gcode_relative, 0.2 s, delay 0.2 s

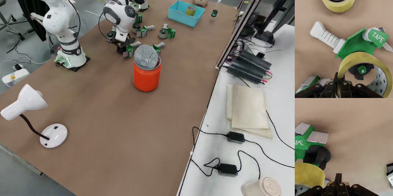R 229 -320 129, -46 16 -88, -36 -93 1, 0. L 214 -180 118, 0 1 -100, 17 -99 -1, 8. Camera 850 -1141 863, -22 54 -81, 89 45 6

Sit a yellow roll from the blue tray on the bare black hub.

T2 G91 G1 X-0.8 Y-2.4 Z-0.2 A-0.1 B0.0 C0.2 S0.2
